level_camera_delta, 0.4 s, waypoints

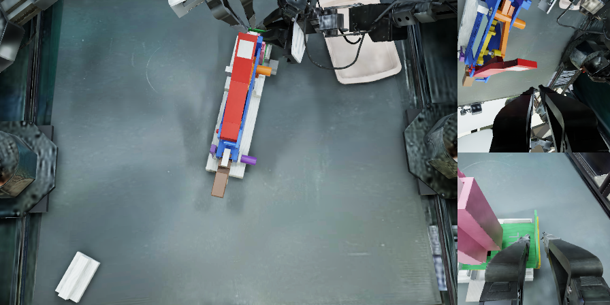R 58 816 472, -85 49 17, 21 1 98, 11. L 26 576 347, 45 87 -22, 86 -36 36, 0. Camera 874, -1 97 24, 100 1 0

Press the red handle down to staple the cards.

R500500501500500500499 L500515495500500500500
